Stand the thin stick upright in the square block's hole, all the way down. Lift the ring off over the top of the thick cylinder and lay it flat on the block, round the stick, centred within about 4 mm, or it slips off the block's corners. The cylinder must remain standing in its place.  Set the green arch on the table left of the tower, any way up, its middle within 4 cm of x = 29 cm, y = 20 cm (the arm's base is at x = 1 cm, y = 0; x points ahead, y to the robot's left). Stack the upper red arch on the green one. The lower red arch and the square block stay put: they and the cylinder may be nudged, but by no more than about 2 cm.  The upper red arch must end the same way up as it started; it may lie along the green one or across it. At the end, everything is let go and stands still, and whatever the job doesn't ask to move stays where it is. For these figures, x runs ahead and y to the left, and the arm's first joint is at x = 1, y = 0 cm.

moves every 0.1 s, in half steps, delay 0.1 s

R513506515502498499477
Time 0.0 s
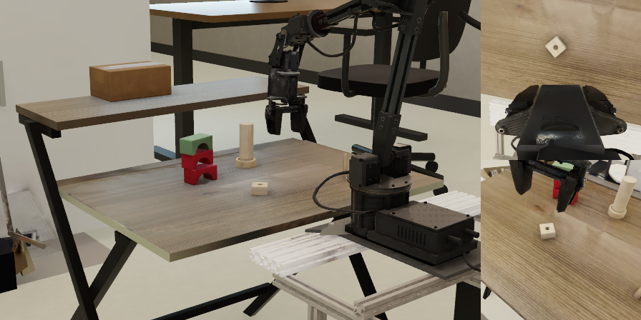C515 R520575577495599491431490428052

R530512529503496497476
R556516554505494496487
R576518577508492498500
R595522590509494495500
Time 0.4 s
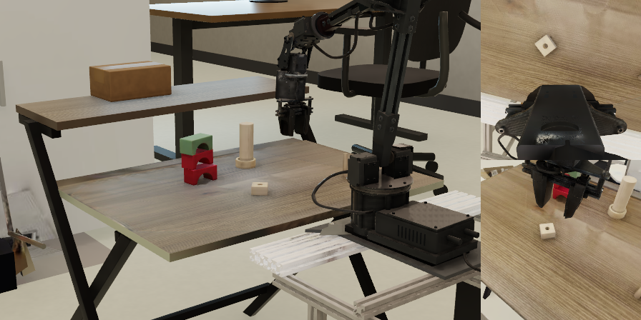C515 R526577582496599491436490424029

R603526596509494495500
R602528588507494496500
R599526583506494494500
R575534561506496494500
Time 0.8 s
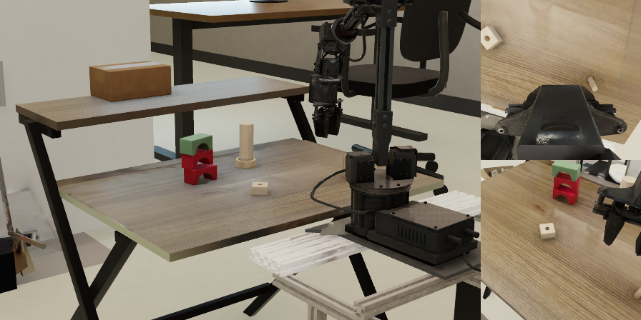C515 R543582600497600495443494418029

R555542542505498496500
R531542513499498498500
R515538495498500499500
R506520492
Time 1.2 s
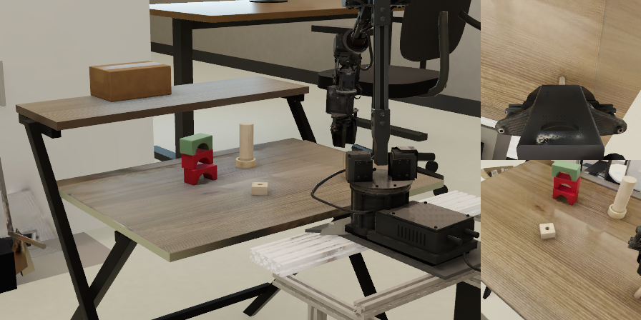C515 R551589608498600498444497417029

R505506496
R506502500
R506502500
R506502500
R508502500
R508502500
R508502500
R506502500
R506502500
R508502500
R508500500
R508500500
R506502500
R506502500
R506502500
R508502500
R508500500
R508502500
R506502500
R506502500
R508502500
R508502500
R508502500
R506502500
R506502500
R508502500
R508510500
R508522498501496498500
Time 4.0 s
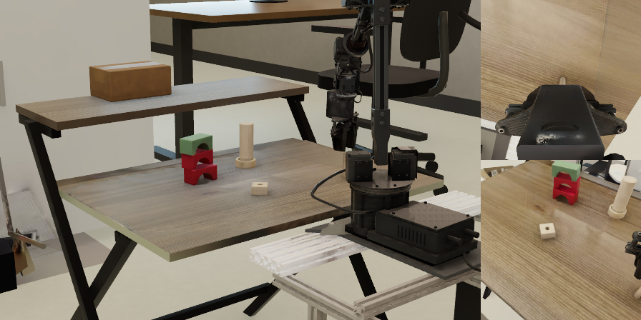C515 R551591607498600498444497417029

R508530498
R508534498
R508528498
R507522496
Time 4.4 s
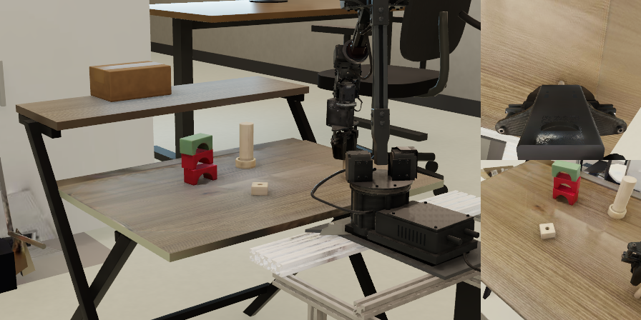C515 R551595607498600498444498417029

R506510498499498498472
R506502498502500499472
R504500499502500499486
R504500501502500499493
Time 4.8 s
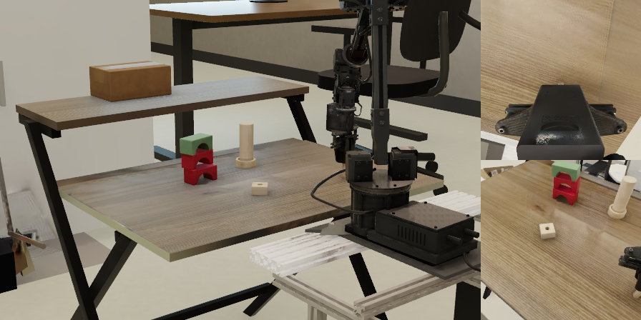C515 R551597607498600498444497417008

R506502498501498498493
R506500498501498498493
R506500500
R506500500
R506500498
R506502498
R506500500
R506500500
R506500500
R506500500
R506500498
R506500498
R506500500
R506500500
R506502498
R506500500
R506500500
R506500498
R506500498
R506500500
R506502498
R506502500
R506500500
R502482501503500503493
R501466502506502506493
R482466489511500507493
R460468479516500510493
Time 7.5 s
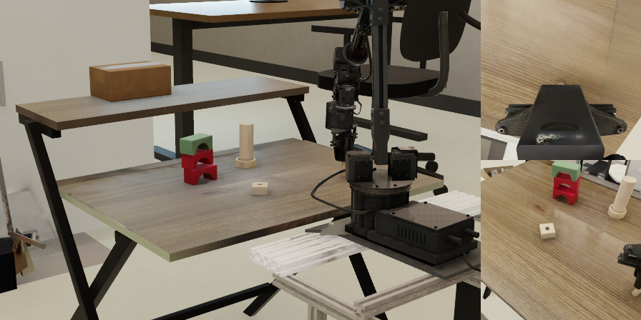C515 R550595607497600498445497417008

R438476456517500514493
R420482443519500515493
R411482433520498517493
R406480433520496519493
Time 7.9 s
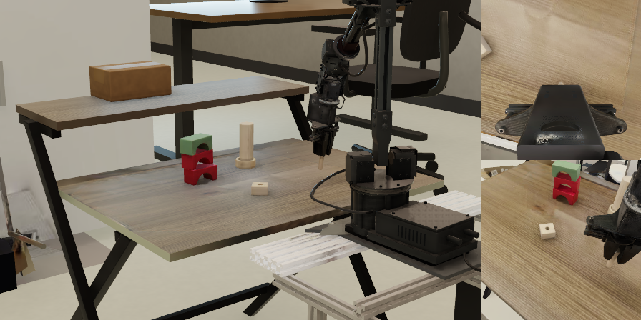C515 R536591598487599509444500417008

R409480434522496518493
R411480435524494516493
R424484444519492513493
R437488452516490512493
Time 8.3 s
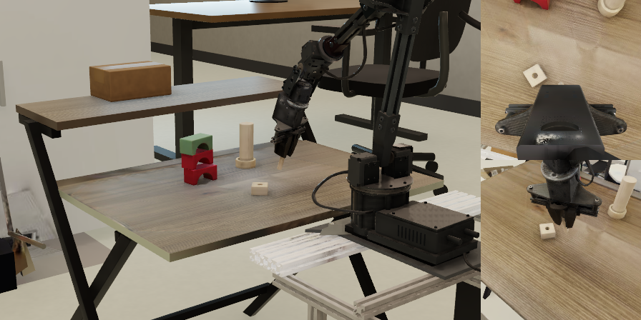C515 R518587584475594521442503418008

R462510470512494507493
R480532481507494502493
R495532491
R503526495
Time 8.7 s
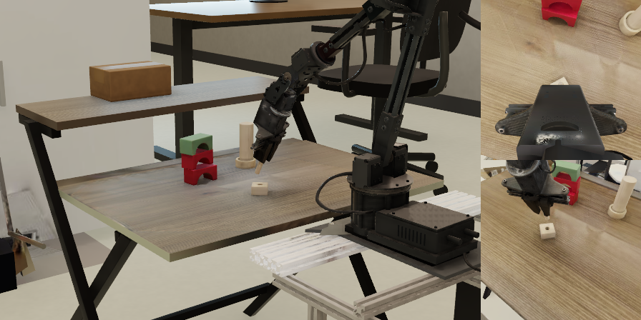C515 R509589579469591527444506417008

R505512503502500499493
R506502505
R506498505
R506502505
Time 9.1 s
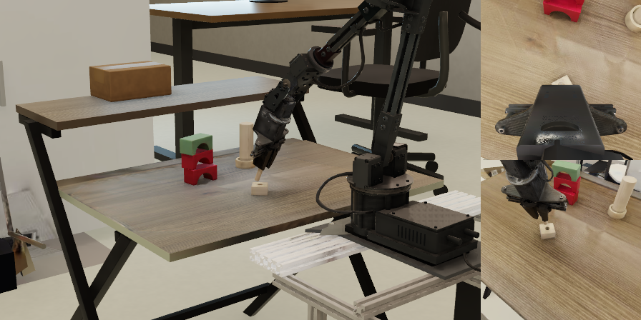C515 R509591578469591527444505417008

R505502503
R505500503
R505500503
R505500503
R506500505
R506502505
R506500505
R505500503
R505500503
R505500503
R505500503
R505502503
R505502503
R505500503
R505500503
R505500503
R506500505
R505502503
R505500503
R505500503
R505502503
R505500503
R506500505
R509508508504504499493
R512514511504504499493
R508516506
R507516502
R506512500
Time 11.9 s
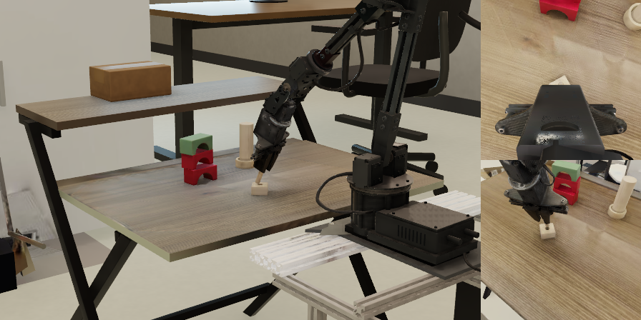C515 R510593579470591528443506418008

R510508499502498499493
R510506499498500494493
R510504499492500488493
R507506502478500477493
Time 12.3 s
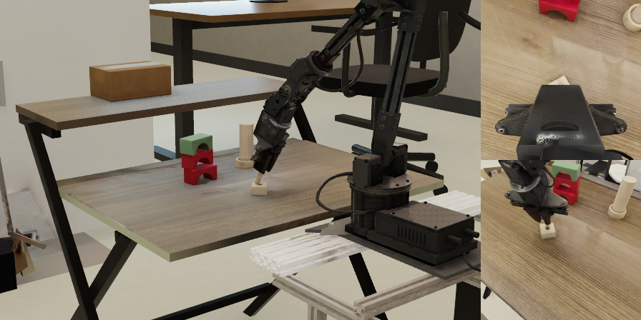C515 R510593579470591528443507418008

R502506508469500468493
R497508511469500466493
R496510514471498467493
R496512514480498477493
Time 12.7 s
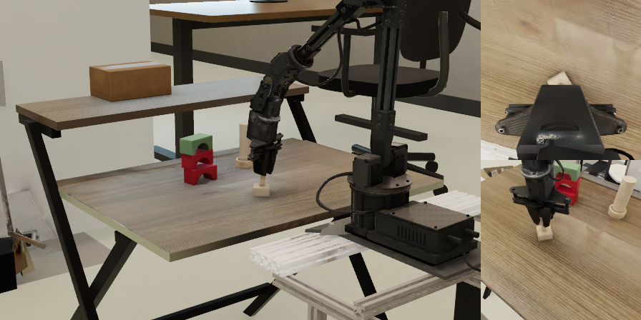C515 R510595579491599506444500417008

R497512511490500486493
R502508506496500493493
R502502506
R504502505
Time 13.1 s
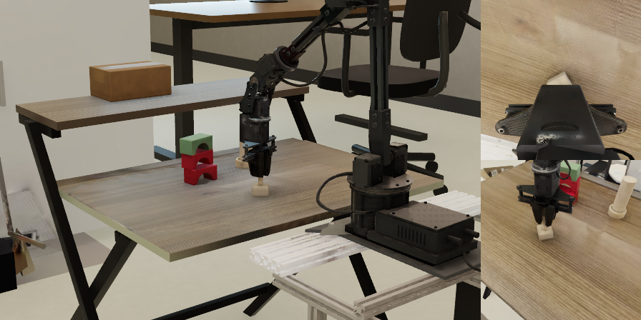C515 R509596580499600498444497417008

R506502505
R506502505
R504502505
R505502503
R505502503
R506502505
R506502505
R505502503
R504500505
R506500505
R506502505
R506502505
R505502503
R505502503
R506502505
R506502505
R505502503
R506502505
R506500505
R506502505
R505502503
R505502503
R506502505
R506500505
R503502503502500499515
R502502499500500500515
R502488501502490499540
R501476504502482501532
